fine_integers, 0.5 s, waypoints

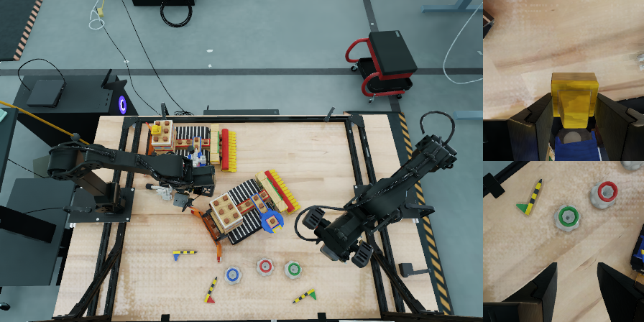R -175 -209 221, -20 24 -95, 63 77 7, 30. L 56 179 85, 25 -6 -97, 23 97 0, 31. Camera -304 19 1016, 43 -1 -90, -1 -100 0
-17526,-20901,22139,-9483,-27009,-2412,3006,5629,17924,8494,3366,28604,-471,3080

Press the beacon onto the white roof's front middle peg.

-17529,-20894,22136,-9507,-27006,-2402,3062,1882,14632,19865,7710,27785,-1091,0
